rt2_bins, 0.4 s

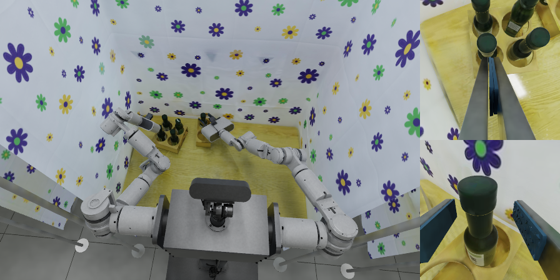R 668 101 125, 74 59 -33, 62 -78 0, 58. L 528 361 206, 40 -16 -90, -37 -93 0, 0. Camera -172 13 1298, 51 3 -86, 7 -100 0

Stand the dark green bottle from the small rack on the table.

0 132 132 124 127 129 128 209 128 128 128 128 128 128 255
